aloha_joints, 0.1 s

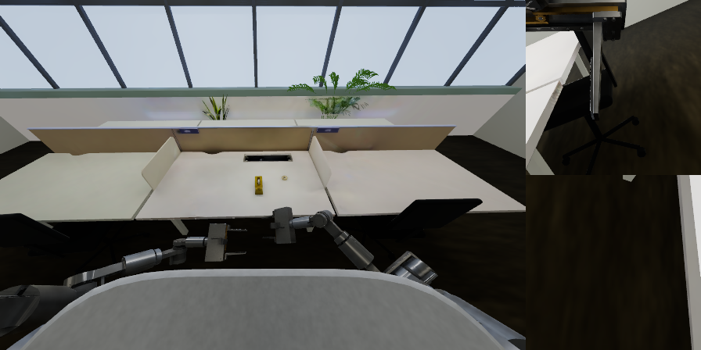R joints 128 -77 -132 -75 65 59 -74, 459 -13 128, 24 72 -65, 92 4 38, 94. L joints -100 -66 153 -65 30 -55 -17, 371 93 159, 1 -100 0, -92 -1 -39, 94. Torso joints 371. Base. Camera 59 0 893, 74 0 -68, 0 -100 0
[-1.739, -1.152, 2.662, -1.137, 0.530, -0.966, -0.296, 1.00, 2.232, -1.352, -2.302, -1.302, 1.137, 1.021, -1.300, 1.00, 0.371, 0.000, 0.000, 0.000]

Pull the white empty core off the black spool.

[-1.739, -1.152, 2.662, -1.138, 0.530, -0.966, -0.296, 1.00, 2.232, -1.352, -2.302, -1.302, 1.137, 1.021, -1.300, 1.00, 0.371, 0.010, 0.000, 0.000]
